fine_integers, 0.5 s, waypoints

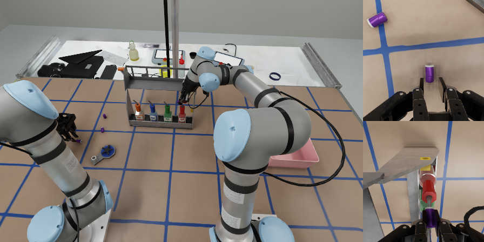R 622 -42 205, 0 35 -94, -100 0 0, 16. L 470 550 38, -3 -21 -98, -100 10 0, 28. Camera -110 -63 949, 63 1 -78, 4 -100 1
62248,-4216,20520,-20233,20319,3649,1569,47038,54976,3754,19993,-22063,2032,2767

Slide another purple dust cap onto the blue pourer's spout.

62124,-4321,20334,-20070,20511,3615,11,47137,55546,4265,18685,-20488,4287,2806
